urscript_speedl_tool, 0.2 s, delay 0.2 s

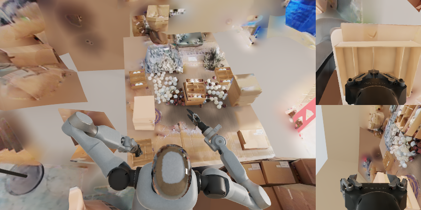R 218 1086 580, -58 11 81, 21 98 2, 87. L -119 1369 356, 29 96 4, -13 0 99, 2. Camera 1422, 0 86 51, 100 0 0

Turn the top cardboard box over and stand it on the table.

speedl(in_tool([0.000, 0.000, 0.000, 0.00, 0.00, 0.00]), a=5) # right
rq_move(34) # right
speedl(in_tool([0.012, -0.001, 0.038, 0.01, 0.00, 0.04]), a=5) # left
rq_move(255) # left
